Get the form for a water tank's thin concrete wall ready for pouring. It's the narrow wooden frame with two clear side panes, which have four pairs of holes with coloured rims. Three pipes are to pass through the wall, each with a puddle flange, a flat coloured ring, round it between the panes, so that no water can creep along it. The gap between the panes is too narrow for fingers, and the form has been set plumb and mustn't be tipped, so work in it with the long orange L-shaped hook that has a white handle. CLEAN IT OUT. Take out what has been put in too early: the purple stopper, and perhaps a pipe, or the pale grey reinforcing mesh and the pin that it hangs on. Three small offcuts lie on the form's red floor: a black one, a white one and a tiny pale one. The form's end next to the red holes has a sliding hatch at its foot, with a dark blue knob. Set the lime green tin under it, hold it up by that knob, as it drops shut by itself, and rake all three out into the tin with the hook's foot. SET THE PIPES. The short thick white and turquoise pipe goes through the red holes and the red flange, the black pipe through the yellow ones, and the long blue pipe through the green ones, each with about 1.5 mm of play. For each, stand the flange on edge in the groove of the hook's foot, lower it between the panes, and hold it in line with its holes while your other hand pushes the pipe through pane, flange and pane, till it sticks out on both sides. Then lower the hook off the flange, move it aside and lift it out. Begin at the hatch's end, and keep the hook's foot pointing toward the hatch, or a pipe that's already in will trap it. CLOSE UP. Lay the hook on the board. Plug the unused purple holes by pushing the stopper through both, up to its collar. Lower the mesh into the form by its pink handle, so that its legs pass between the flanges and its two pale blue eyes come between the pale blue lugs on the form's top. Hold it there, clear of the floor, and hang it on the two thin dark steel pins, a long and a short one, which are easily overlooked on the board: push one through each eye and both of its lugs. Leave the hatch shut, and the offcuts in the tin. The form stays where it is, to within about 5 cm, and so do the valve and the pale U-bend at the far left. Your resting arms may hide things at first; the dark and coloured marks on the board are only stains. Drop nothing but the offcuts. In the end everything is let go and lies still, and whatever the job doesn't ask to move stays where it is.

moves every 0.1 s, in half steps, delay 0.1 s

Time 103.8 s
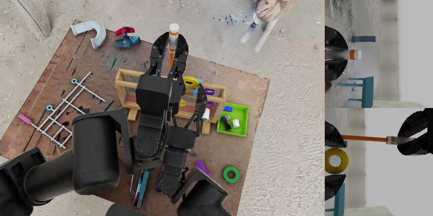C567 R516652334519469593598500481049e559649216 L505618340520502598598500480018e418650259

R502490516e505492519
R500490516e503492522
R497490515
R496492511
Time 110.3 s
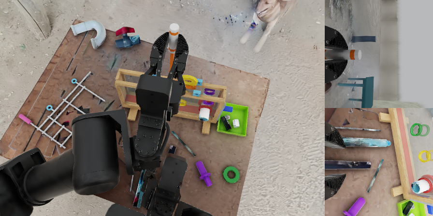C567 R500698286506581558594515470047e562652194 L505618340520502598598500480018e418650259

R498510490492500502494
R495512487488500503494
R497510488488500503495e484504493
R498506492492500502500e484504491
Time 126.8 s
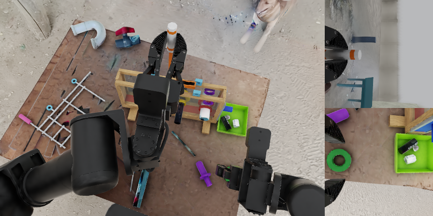C567 R552705286506595531598500479065e593632201 L504618340519502598598499481018e418650259

hold
R499510502
R499520504
R501526504
R498526500
R498526499
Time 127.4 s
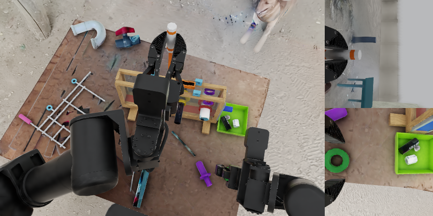C567 R552708287506595531598500479065e593632201 L504618340519502598598499481018e418650259

R497526497
R500518498
R497510497
R498504499498500500460
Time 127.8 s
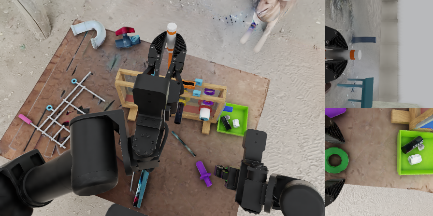C567 R552712287506595531598500479065e592633201 L504618340519502598598499481018e418650259

R498502499498500500460
R500502498500500500460
R500502500500500500460
R500502498500500500460
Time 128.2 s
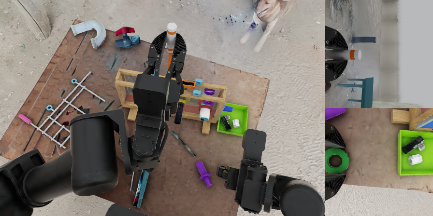C567 R552712287506595531598500479049e592633201 L504618340519502598598499481018e418650259

R500502498500500500460
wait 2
R493466504506500499490
R488432511514500497490
R479424525526498496490
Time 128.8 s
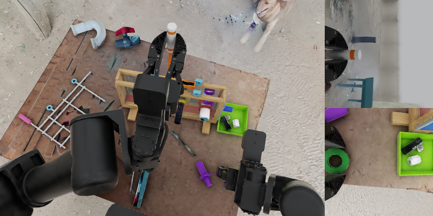C567 R551708287507594533598500479049e592633200 L504618340519502598598499481018e418650259

R474438531534500494490
R463450527536500496490
R459454526538498495490
R460456524537498493490
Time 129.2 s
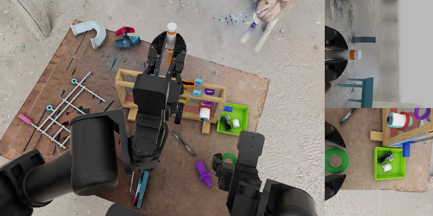C567 R546695294512583555598500479049e592634195 L504618340519502598598499481018e418650259

R458456522536498494490
R454456525536498496490
R454456525536498496490
R456458524536498496490
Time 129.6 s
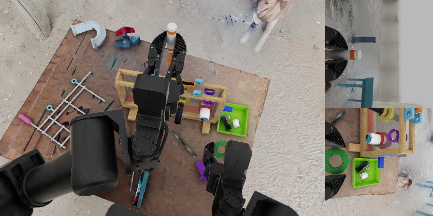C567 R540686301516564575598500480049e588637191 L504618340519502598598499481018e418650259

R456458524536498496490
R459460526536500494490
R461462526536500494490
R459462526536498496490
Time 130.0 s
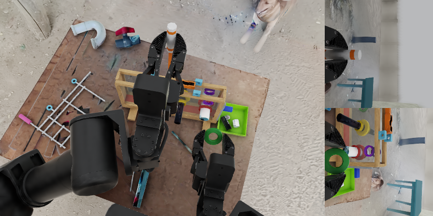C567 R533676307518540590598500480049e582642189 L504618340519502598598499481018e418650259

R461462526536498494490
R461462527536500494490
R462460529536500494490
R464460529536500494490
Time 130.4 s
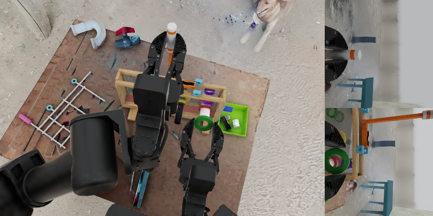C567 R525666312519514597598501481049e575646191 L504618340519502598598499481018e418650259

R466458530537500491490
R466458532535500492490
R467460536536500494490
R475462541532500495490
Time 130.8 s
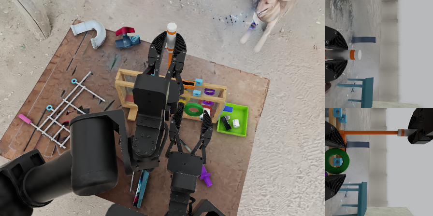C567 R518657318519487597598501481049e567650198 L504618340519502598598499481018e418650259

R479470544527500494490
R489476550519500495490
R495486550510500498490
R502488543505502497490
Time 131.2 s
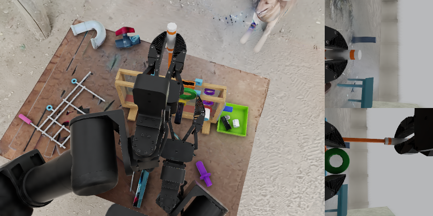C567 R514652326518471594598501482049e559651207 L504618340519502598598499481018e418650259

R506490534
R505492530
R506494525e500492529
R505494521e504490528
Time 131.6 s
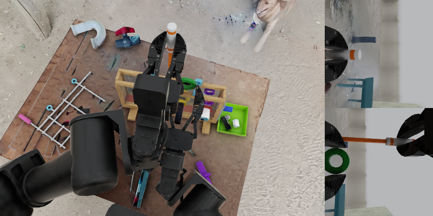C567 R514652332518470594598500481049e557651212 L504618340519502598598499481018e418650259

R502494516
R501494514
R501496514
R502496516
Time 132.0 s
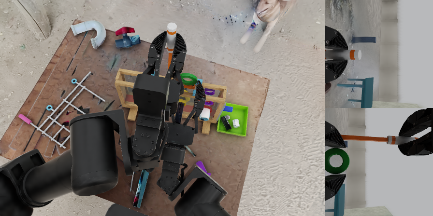C567 R515652335518470593598500481049e557650215 L504618340519502598598499481018e418650259

R504494516
R504494509
R503494505e505494513
R501494504e507494511
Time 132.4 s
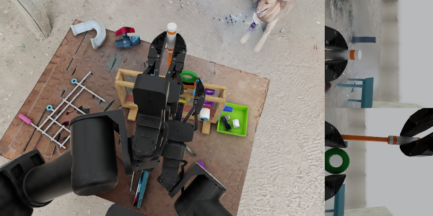C567 R515652337519470594598500481049e557649217 L504618340519502598598499481018e418650259

R500494502
hold
R504498501
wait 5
R500504498
R499508496502500501490
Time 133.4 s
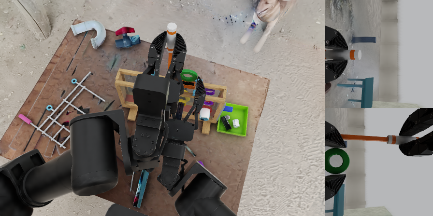C567 R515651337518469593598500481049e557649218 L504618340519502598598499481018e418650259

R497510495
R492512494
R492514494
R493516497
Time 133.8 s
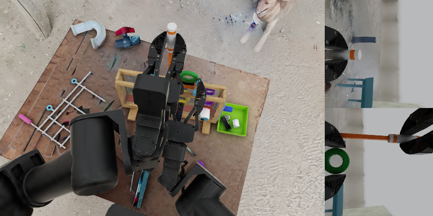C567 R516652337519468593598501480049e556649218 L504618340519502598598499481018e418650259

R493514497e499496513
R493514497e499496513
R494512499
R496514501
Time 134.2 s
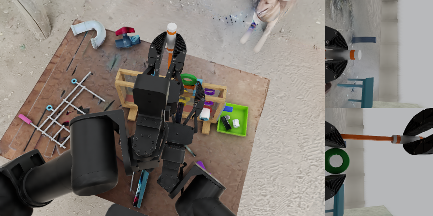C567 R515655336519468593598502481049e556648220 L504618340519503598598499481018e418650259

R496510499
R494504499
R494502499
R494502499
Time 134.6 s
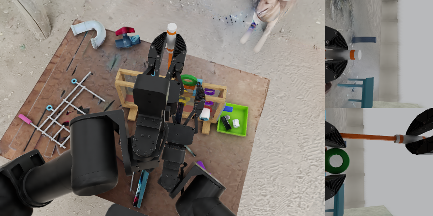C567 R516656337519468593598501480049e555648220 L504618340519503598598499481018e418650258

R494500499
R494500499
R496500499
R496500499
R496500499
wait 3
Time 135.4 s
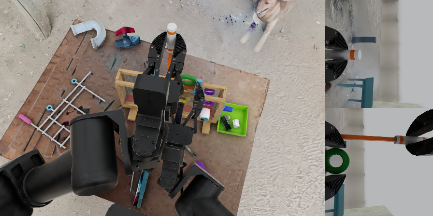C567 R515656337519468593598501481049e555648220 L504618340519503598598499481018e418650258

hold
R500502500500500500514
R500502500500500500513
R500502500500500500511
R504500499500500500505
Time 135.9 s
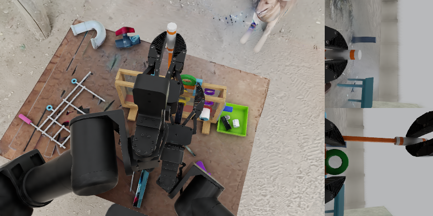C567 R514656336518468593598501481058e555649220 L504618340519502598598499481018e418650259

hold
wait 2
R497510476
R490518449
R482530441489500505500
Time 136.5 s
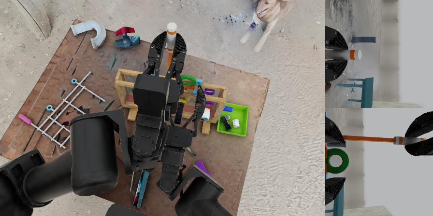C567 R514657334519468593598501481060e556649218 L504618340519502598598499481018e418650259

R479534445481500506500
R477534452473498508500
R476538456467498510500
R472534459466496512500
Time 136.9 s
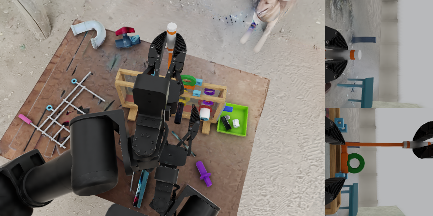C567 R511664324520484597598502480060e559651210 L504618340519502598598499481018e418650259

R470534460464496512500
R472536459464498512495
R474534459466498512495
R474534461466498512494e509498488
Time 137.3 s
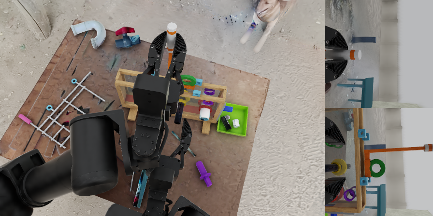C567 R505673316518511598598506481059e562651204 L504618340519502598598499481018e418650259

R477534462464498512500
R473530461465496510500
R477530462465498510500
R477532464465500510500
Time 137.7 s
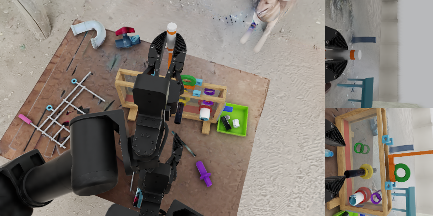C567 R500681307514538592598508481054e562651202 L504618340519502598598499481018e418650259

R475530465466500512500
R473530465466498512494e476508487
R476530467466498512494e472510486
R477532464466500512494
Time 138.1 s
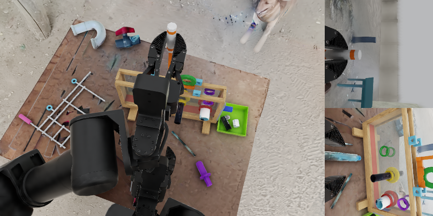C567 R495690299509561579597511480052e560652200 L504618340519502598598499481018e418650259

R478532466466500512500
R478530468467498510500
R484524477473500508500
R488520482479500507500
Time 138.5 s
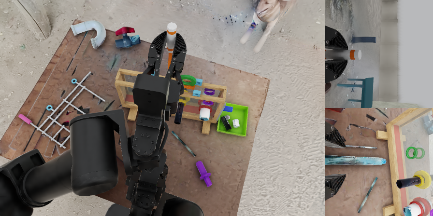C567 R490696291503579562597513478048e555653201 L504618340519502598598499481018e418650259

R494512491488500503500
R496510493490500502500
R493512489488500503500
R494512491490500502500
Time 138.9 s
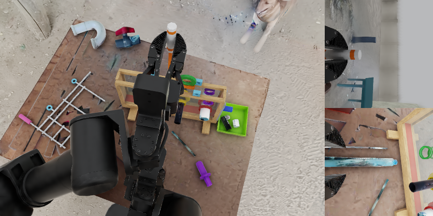C567 R488699289500585553596514477048e553653202 L504618340519502598598499481018e418650259

R494510493492500502500
R496508493492500502500
R496508493492500502500
R496508493492500502500
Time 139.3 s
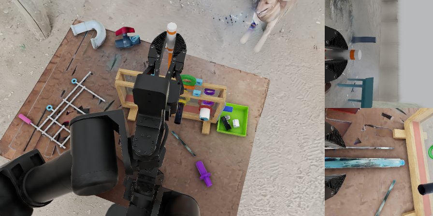C567 R486701287498588548596515477048e552654202 L504618340519502598598499481018e418650259

R496508493492500502500
R500504498
hold
hold
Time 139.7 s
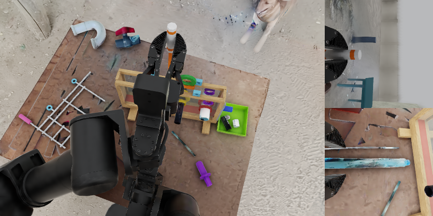C567 R486703285497589545596515476048e551654203 L504618340519502598598499481018e418650258

hold
hold
R500510500500500500486 L484510504
R500522500500500500486 L469520507
R501528498500500500489 L457526508
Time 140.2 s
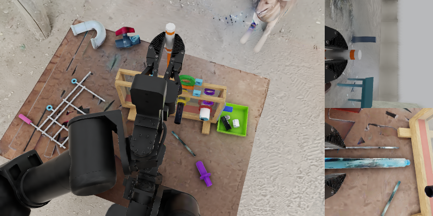C567 R486704286497589545596515476042e551654203 L502619340519502598598499481018e416650258

R501528496498500499495 L457526508
R503528495 L457526508
R500526498e511498504 L457526508
R500514498e513498505 L457526508
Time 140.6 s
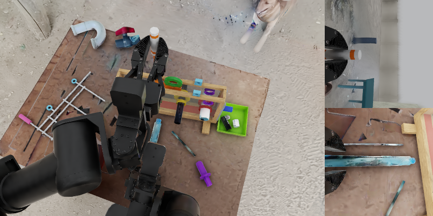C567 R486709286498590544596514476034e551654202 L494624342519502598598498481018e405647254

R502506500 L457526508
R502500501502500500466 L461528509
R502502500502500500466 L467532508
R502500500500500500474 L479540505
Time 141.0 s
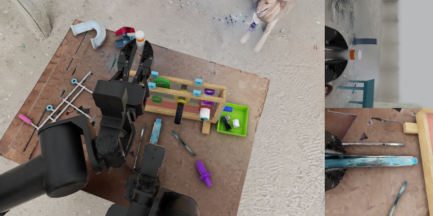C567 R486710285498590544596514476023e552653203 L486629343519502598598498481018e397644250

R500500500500500500478 L490548502
R500500500500500500478 L498552500
R502500500500500500478e512496507 L500554498
R500470500502500508490e524494505 L500552498
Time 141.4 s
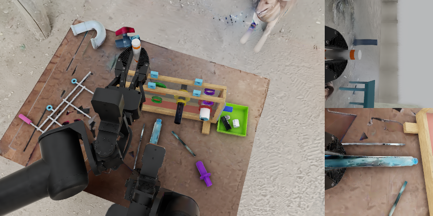C567 R486710285497590544596515476022e553653203 L484637344519502598598499481018e394643247

R500440500503498514490 L500552498
R499448504504500509490 L502532500
R501466506506500517490 L502528500e499498502
R498474500507500531490 L500528500e499498502
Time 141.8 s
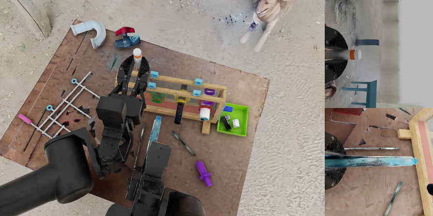C567 R485702285490589545595522477022e558652202 L484645344519503598598499481018e394644245

R504474499509502537490 L500522500
R501476496509500537490 L502508500
R501478496509500537490
R503480497507500539490
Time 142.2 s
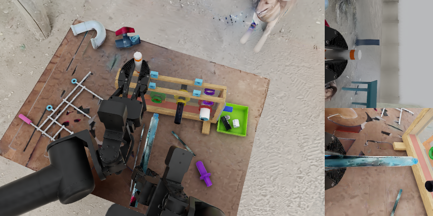C567 R484697285468580551586547480022e567650194 L484648344519503598598499481018e394644245

R503482495507500539490
R505484497507500537490
R503484497507500537490
R506486501507502537490
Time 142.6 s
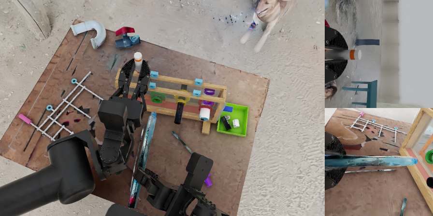C567 R483693284446564554569571485022e575646186 L484648343519503598598499481018e394644245

R507490504506502536490
R508490506506500534490
R509494514505502519490
R510502516502502508490
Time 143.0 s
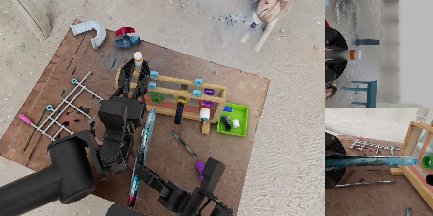C567 R484689285432547557550586490022e578644182 L484648343519503598598499481018e394644245

R502498516
R502496518501500504490
R502492516
R504494516501500504490
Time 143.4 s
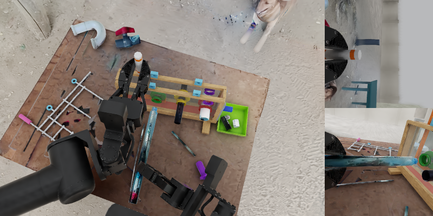C567 R484690287431544557548587490022e578644183 L484648344519502598598499481018e394644245

R502494516
R502494516501502504490
R500494510
R499496506
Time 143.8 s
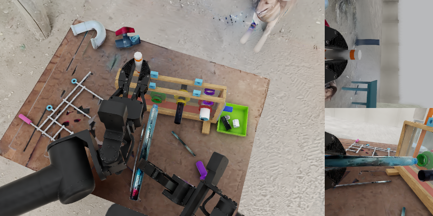C567 R485690289430543557546588490022e578644185 L484648344519502598598499481018e394644245

R501496506
R501496506
R499496504
R499496504
R499496502
